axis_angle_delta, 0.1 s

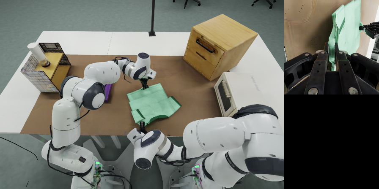R 229 35 77, 79 5 -61, 61 4 79, 12. L 579 31 17, 1 -1 -100, -92 -39 -1, 12. Camera -165 16 1008, 56 2 -83, 3 -100 -1

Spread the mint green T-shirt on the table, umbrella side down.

right position: 0.0 0.0 0.0; rotation: 0.17 -0.72 -0.67 0.1; gripper: 0.0
left position: -0.6 0.1 1.7; rotation: 0.63 -0.78 0.03 2.0; gripper: 0.0
